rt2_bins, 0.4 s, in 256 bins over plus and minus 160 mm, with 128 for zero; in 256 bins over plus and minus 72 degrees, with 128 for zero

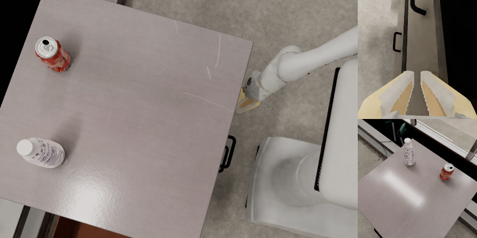R 280 -183 -381, 40 56 -73, 89 -4 45, 8. Camera 410 144 1067, 4 -17 -99, -97 -23 0

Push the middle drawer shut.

0 140 128 128 128 128 128 242
